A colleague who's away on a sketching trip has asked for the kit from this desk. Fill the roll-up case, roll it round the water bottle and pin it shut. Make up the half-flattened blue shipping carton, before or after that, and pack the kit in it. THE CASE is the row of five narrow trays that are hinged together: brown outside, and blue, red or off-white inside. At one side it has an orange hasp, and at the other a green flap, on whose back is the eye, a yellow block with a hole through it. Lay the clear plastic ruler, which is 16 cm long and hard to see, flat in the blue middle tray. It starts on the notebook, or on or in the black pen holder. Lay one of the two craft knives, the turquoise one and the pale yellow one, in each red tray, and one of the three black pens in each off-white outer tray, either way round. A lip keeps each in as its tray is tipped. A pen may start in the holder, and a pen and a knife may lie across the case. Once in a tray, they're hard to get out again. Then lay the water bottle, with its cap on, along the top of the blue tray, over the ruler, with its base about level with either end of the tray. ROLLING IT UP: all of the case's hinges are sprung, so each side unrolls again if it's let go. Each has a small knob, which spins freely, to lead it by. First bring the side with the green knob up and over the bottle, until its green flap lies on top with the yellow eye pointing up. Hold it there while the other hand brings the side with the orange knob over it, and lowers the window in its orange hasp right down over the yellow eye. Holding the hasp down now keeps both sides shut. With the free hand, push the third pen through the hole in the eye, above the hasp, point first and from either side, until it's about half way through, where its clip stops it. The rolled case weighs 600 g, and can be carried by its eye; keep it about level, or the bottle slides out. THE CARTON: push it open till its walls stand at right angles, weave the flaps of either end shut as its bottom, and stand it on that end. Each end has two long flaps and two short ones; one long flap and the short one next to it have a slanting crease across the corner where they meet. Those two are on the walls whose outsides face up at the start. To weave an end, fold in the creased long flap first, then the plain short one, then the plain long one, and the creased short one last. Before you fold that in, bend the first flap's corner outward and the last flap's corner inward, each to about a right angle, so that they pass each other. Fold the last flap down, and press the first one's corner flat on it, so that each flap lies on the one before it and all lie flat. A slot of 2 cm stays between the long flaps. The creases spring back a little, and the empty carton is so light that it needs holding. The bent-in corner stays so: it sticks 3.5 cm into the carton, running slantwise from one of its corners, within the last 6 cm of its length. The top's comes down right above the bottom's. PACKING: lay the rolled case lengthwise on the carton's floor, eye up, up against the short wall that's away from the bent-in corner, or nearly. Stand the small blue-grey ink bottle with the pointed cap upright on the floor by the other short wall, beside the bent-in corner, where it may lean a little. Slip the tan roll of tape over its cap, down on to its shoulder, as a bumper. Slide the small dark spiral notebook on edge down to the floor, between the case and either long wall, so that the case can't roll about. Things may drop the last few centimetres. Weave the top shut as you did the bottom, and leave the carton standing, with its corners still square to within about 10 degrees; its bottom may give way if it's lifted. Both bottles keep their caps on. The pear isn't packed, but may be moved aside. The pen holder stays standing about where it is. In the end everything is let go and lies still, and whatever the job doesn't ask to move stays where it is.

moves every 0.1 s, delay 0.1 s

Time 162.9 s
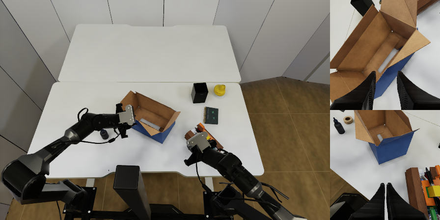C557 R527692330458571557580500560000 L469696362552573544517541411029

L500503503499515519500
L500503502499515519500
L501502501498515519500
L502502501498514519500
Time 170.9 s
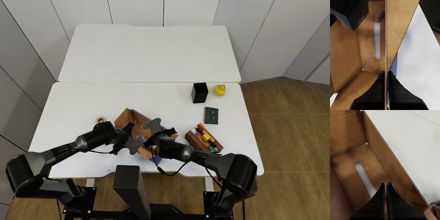C557 R493710354482575563589485544000 L464709342520593530451536421003

R502502505 L500502499
R502502504
R508496513
R513491521
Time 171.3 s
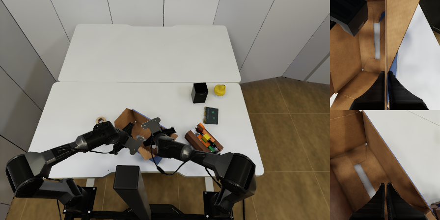C557 R493710355482575563589485543000 L464709342520593530451536421003

R518488527501502497500
R519487527502502497500
R519491527
R521496528500502499500
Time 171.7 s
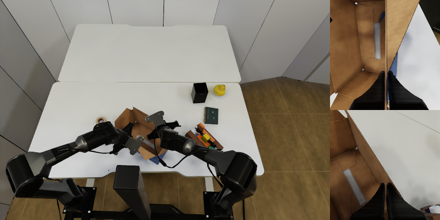C557 R498708362485575564589482542000 L464709342520593530451536421003

R521503528498502499500
R521510527498503498500
R515510519498502498500 L498501499
R510509511498502498500 L498500499
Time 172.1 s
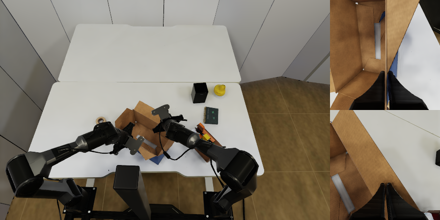C557 R504708370485575564589483542000 L464709342520593530451536421003

R501497501498502498500 L499500499499500501522
R492487494498502498500 L499500499499500501522
R493474493498502498500 L499499500500500500514
R496466494 L500495503
